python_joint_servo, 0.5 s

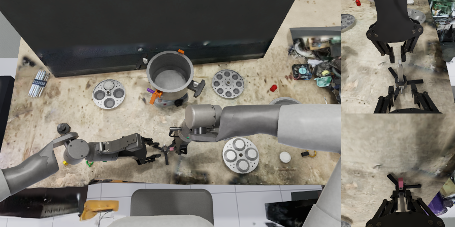R joints 112 27 -121 -109 -108 -42 -31, 322 -16 56, -6 24 -97, -99 -15 2, 15. L joints -90 68 125 -119 -59 -2 -23, 310 50 41, 12 -86 -50, -99 -14 1, 32. Camera 146 0 849, 34 0 -94, 0 -100 0
right.servo_j([1.953, 0.463, -2.116, -1.905, -1.890, -0.735, -0.537])
right.gripper.move(0.015)
left.servo_j([-1.567, 1.188, 2.181, -2.075, -1.036, -0.039, -0.399])
left.gripper.move(0.032)

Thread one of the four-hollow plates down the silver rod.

left.servo_j([-1.581, 1.218, 2.184, -2.084, -1.028, -0.034, -0.416])
left.gripper.move(0.031)
